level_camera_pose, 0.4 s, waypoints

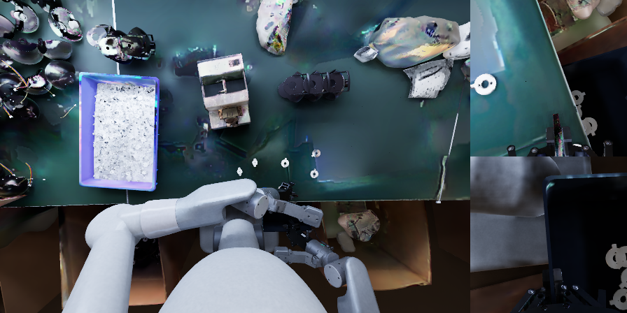R 191 793 -355, -43 90 9, -2 -11 99, 3. L 182 699 -198, 61 77 -16, -24 -2 -97, 8. Camera 734, -1 100 -9, 100 1 0
R548698161457590509498489599003 L545675201561577484476498403008

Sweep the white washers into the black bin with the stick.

R548698161457590509498489599000 L534670221563577489483500401000
